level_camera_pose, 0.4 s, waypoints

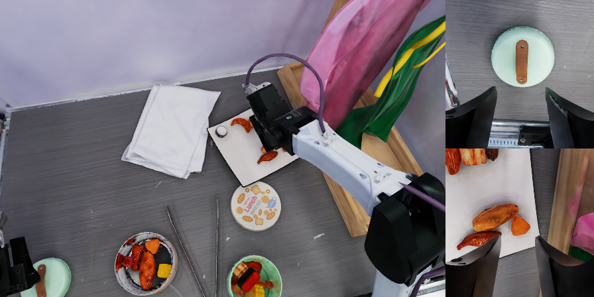R 161 685 364, 15 81 56, 88 -38 30, 43. L -428 667 10, -7 96 28, 96 -1 27, 57. Camera 769, 0 90 43, 100 0 0
R540671341515581556588462530043 L393667253493596528596499527057

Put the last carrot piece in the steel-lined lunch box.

R543675340510581557584462538042 L393667253493596528596500527058
